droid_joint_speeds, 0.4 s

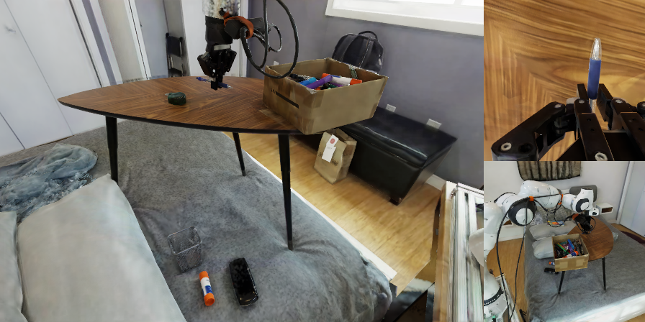R joints -4 35 9 -77 -3 118 6, 753 38 48, 10 2 -99, 1 100 2, 11. Camera 304 542 279, 46 -65 -60, -81 -59 2

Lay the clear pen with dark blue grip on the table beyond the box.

[0.01, 0.04, 0.00, -0.03, -0.02, 0.07, 0.01, 1.00]
